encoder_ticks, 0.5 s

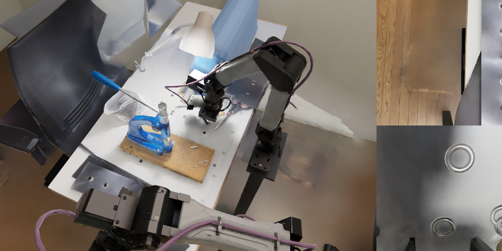R joints -10 91 42 -39 0 -10, 238 -272 27, 4 0 -100, 0 -100 0, 33. L joints 13 73 91 -79 5 10, 270 278 323, 49 2 -87, 3 -100 0, 90. Camera 53 369 977, 22 -51 -83, -92 -39 0
1935,3084,2529,1607,2044,1931,33,2197,2879,3082,1147,2109,2163,90

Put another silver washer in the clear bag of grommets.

1932,3115,2504,1664,2044,1930,33,2197,2879,3082,1147,2109,2163,90
